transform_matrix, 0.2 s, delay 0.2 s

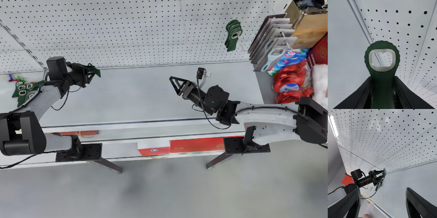R 218 -62 262, 70 71 -1, 39 -40 -83, 61. L 365 325 142, 69 -46 -56, 54 -20 82, 30. Camera -187 -3 928, 39 -1 -92, -4 -100 -1
right matrix: 0.594 0.391 0.703 0.218 -0.580 -0.397 0.711 -0.062 0.557 -0.830 -0.009 0.262; gripper: 0.061
left matrix: 0.487 0.538 0.688 0.365 0.867 -0.201 -0.457 0.325 -0.107 0.818 -0.564 0.142; gripper: 0.030

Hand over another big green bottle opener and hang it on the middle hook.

right matrix: 0.714 0.324 0.621 0.211 -0.552 -0.286 0.783 -0.030 0.431 -0.902 -0.026 0.262; gripper: 0.062
left matrix: 0.599 0.321 0.733 0.352 0.798 -0.160 -0.581 0.268 -0.069 0.933 -0.352 0.194; gripper: 0.000
